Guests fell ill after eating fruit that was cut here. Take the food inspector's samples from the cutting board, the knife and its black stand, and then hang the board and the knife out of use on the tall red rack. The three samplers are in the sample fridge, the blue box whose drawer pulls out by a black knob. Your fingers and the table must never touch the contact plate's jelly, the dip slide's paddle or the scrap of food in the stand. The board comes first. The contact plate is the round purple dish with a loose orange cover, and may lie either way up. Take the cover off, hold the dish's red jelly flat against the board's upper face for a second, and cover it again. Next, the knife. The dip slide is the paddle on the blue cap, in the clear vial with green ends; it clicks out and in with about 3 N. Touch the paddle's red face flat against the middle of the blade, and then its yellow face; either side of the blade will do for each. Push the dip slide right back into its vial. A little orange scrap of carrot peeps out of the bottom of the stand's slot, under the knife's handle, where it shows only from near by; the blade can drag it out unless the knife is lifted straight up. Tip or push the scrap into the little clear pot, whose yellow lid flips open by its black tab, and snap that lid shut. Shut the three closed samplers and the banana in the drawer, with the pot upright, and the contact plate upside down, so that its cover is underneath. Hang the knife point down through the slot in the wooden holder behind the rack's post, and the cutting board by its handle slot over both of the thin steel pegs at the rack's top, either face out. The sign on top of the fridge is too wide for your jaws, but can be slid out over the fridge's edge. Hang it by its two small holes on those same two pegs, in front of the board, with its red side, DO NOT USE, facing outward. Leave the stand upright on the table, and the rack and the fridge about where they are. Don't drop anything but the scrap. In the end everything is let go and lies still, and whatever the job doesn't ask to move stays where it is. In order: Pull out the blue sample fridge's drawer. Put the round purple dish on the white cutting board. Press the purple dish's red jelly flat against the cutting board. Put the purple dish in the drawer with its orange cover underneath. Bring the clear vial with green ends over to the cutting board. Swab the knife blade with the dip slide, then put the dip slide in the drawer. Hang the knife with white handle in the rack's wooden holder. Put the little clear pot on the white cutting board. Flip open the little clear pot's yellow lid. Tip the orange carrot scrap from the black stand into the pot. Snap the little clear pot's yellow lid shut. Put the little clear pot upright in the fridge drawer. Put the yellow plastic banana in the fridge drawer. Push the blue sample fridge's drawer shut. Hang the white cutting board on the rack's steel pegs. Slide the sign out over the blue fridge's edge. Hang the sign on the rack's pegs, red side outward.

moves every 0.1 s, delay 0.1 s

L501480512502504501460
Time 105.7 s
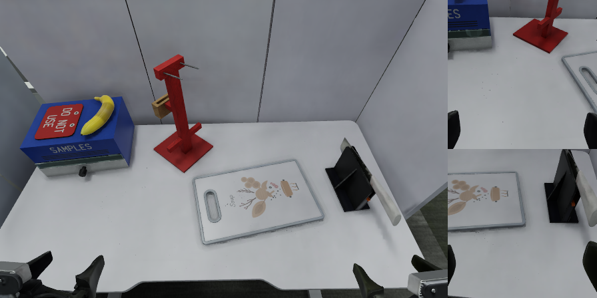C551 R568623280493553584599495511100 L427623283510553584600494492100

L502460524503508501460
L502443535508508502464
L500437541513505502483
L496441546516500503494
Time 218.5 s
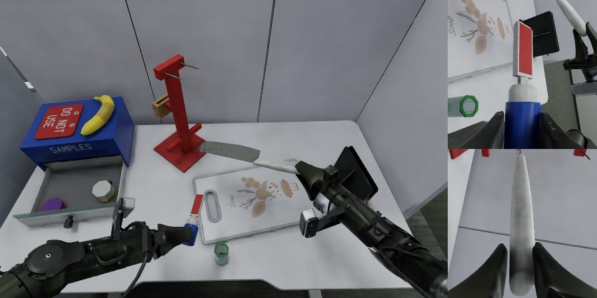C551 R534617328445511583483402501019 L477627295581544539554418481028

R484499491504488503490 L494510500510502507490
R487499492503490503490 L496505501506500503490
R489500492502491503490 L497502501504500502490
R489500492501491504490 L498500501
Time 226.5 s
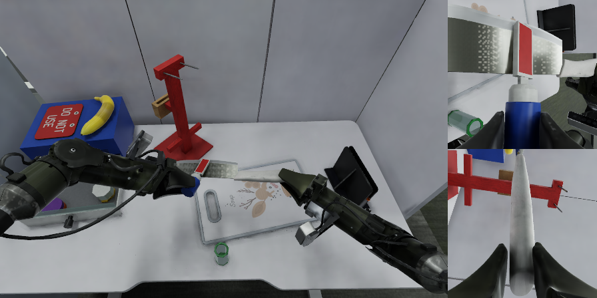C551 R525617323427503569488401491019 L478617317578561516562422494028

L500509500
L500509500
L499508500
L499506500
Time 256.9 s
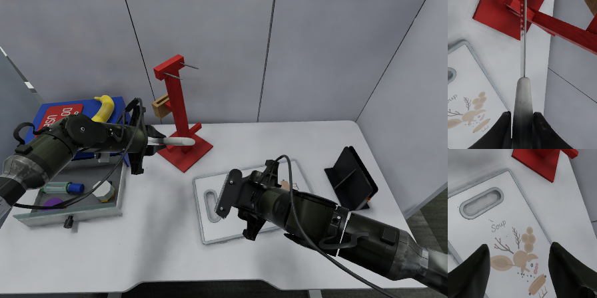C551 R507621315470573561534448579044 L457617350545570555503437578017

R515504493499501497500 L487459502505488485490
R507505498499501497500 L489465502504490487490
R505505499499501497500 L489464503503490486490
R505504499499501498500 L488462504503490484490
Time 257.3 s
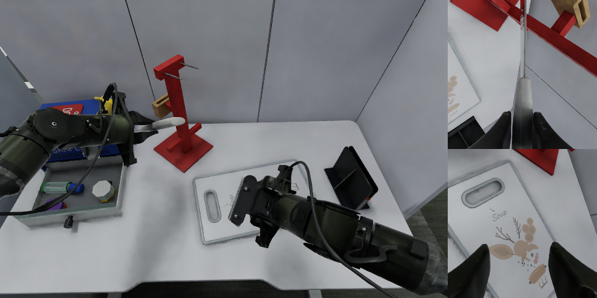C551 R511621313470573561534448579044 L454605350547560564485434573017

R504504499499501498500 L489468504503492486490
R503503499 L489466506503491485490
R502502500 L488463507503491484490
R501502500 L490470506502492486490
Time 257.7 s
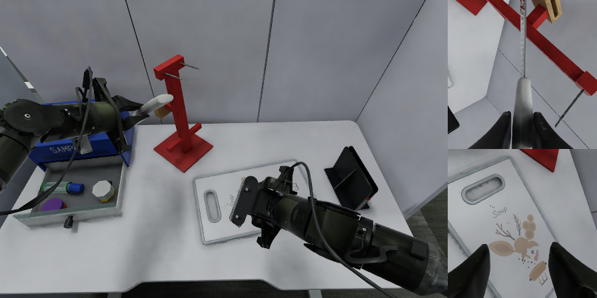C551 R512621312471574561533448579044 L450593353549549572465436568017

L489468508502492484490
L487466511501492482490
L489474509501494486490
L489475513500494484490
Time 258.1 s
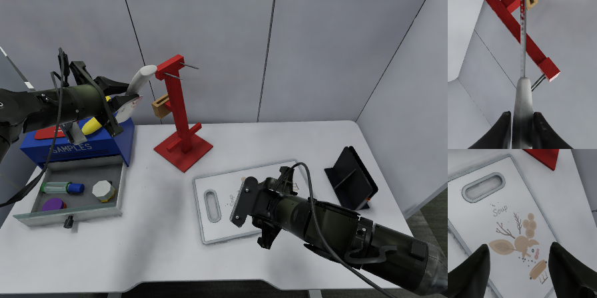C551 R512622312472574561533448579044 L446581355550538578449441562017

L488477517499494481490
L486474523498494477490
L485474526497494475490
L486478529496496475490
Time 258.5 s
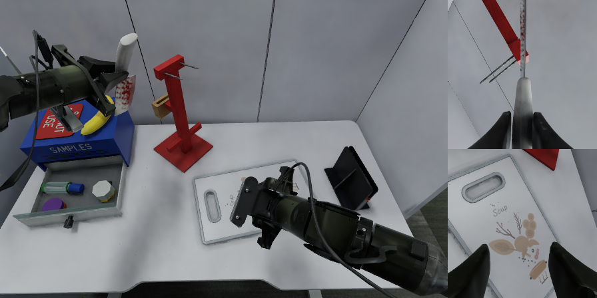C551 R512622312472574561533448579044 L443572361552527581433453558017

L487482531495497474490
L488488533495498474490
L488491535494499474490
L489496537494500474490
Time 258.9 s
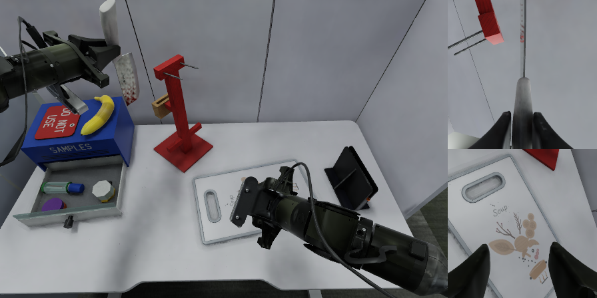C551 R512622312472574561533448579044 L439567370554518582423472557017

L490499539493501474490
L493501527495501482490
L499503524496501487490
L504503522497501491490
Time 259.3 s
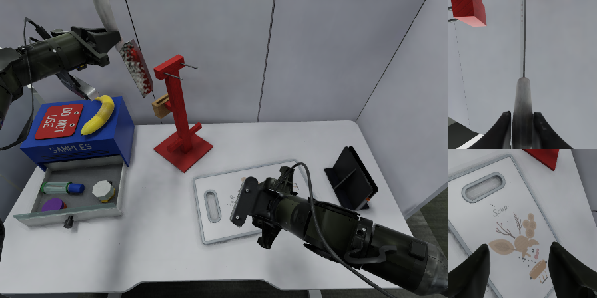C551 R512622312472574561533448579044 L437566382557509582418494557017

L506503522497501491490
L506504518498500493490
L506504515498500495490
L505503513499500496490
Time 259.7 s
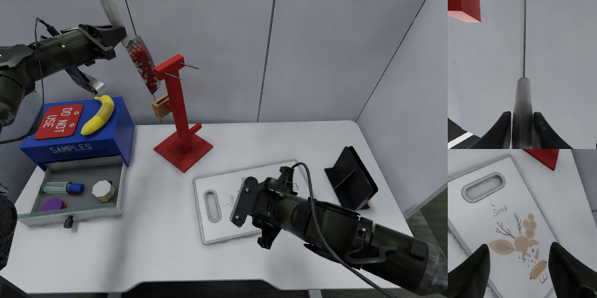C551 R512622312472574561533448579044 L439567387558507581419499558017

L506502511499500497490
L505504511
L505504510
L504504510
